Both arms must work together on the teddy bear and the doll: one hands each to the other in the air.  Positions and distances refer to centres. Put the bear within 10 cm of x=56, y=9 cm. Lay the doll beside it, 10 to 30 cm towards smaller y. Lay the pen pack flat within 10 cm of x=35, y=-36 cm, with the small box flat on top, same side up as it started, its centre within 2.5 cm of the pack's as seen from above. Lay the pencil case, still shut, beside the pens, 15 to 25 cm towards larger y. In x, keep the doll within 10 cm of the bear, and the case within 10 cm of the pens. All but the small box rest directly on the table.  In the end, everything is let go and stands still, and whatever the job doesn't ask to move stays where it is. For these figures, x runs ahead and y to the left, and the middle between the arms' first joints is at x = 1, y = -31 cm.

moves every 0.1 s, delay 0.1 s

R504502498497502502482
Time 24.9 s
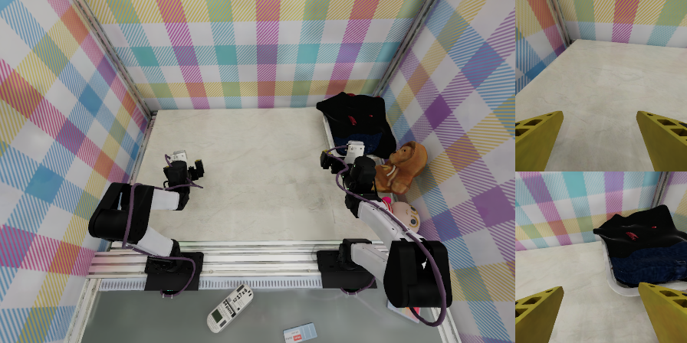C560 R572669363496531595600509501093 L418695368479545587597501524093

R507504496494505504482
R514506490488510508490
R521504484484515512500
R530498474480522514500
R534499465477526516500
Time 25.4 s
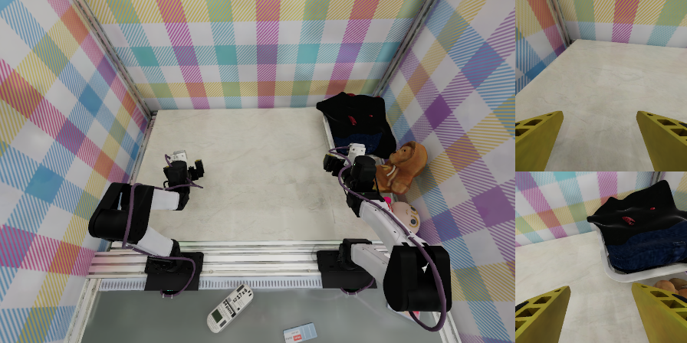C560 R575673360500543590598516492076 L418695368479545587597501524093

R533504451473529516500
R531510439470531516500
R528510426469532515500
R525507417469534514500
R520504408470534512500
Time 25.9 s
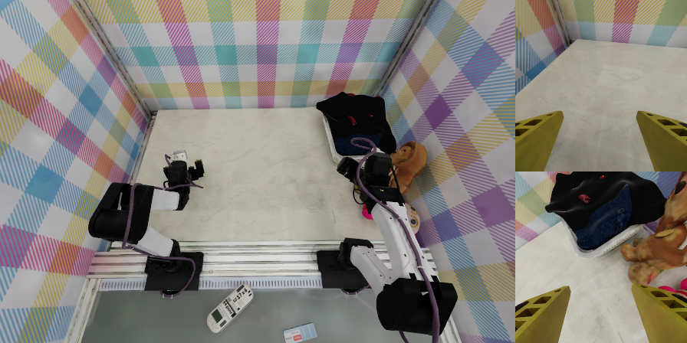C560 R585672344516568571586527456076 L418695368479545587597501524093

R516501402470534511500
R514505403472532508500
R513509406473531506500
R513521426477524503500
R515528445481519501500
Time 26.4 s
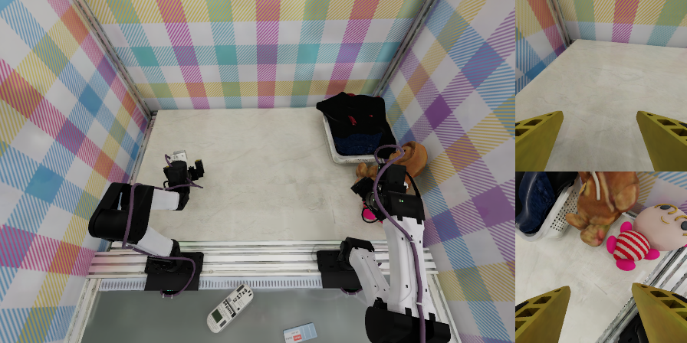C560 R591672314526587541560519422076 L418695368479545587597501524093

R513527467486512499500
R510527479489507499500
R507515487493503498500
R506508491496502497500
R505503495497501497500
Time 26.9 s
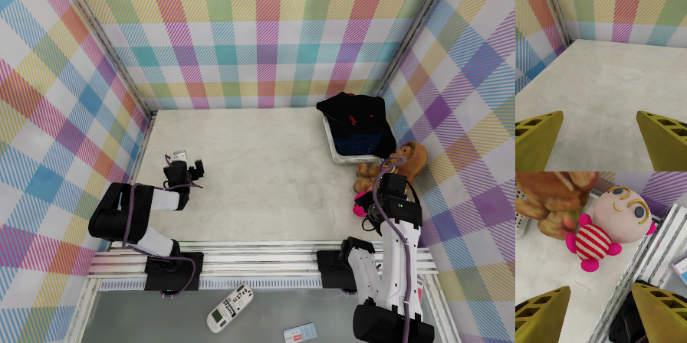C560 R594680305528592527549510413076 L418695368479545587597501524093

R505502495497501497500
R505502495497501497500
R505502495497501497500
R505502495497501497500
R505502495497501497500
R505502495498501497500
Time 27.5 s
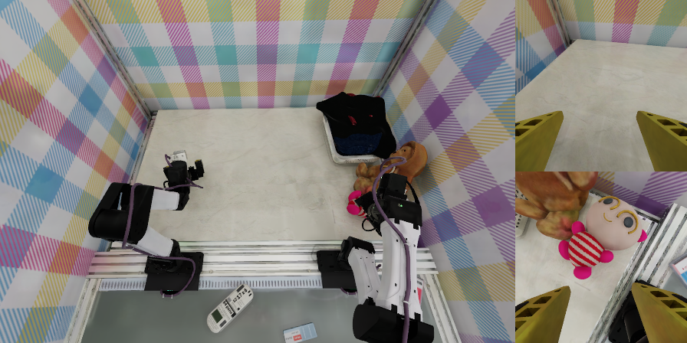C560 R594680305529592526548510413076 L418695368479545587597501524093

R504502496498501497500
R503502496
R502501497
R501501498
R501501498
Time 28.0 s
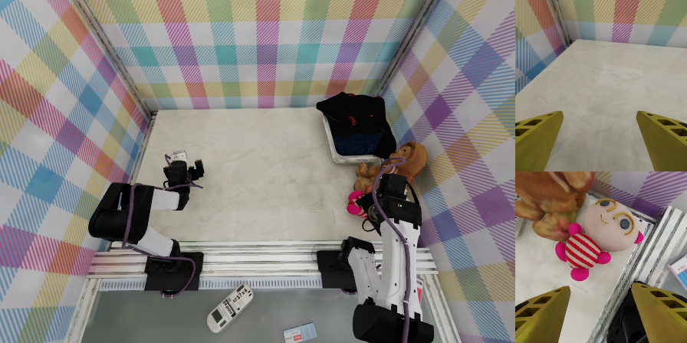C560 R595681304531592525548508413076 L418695368479545587597501524093

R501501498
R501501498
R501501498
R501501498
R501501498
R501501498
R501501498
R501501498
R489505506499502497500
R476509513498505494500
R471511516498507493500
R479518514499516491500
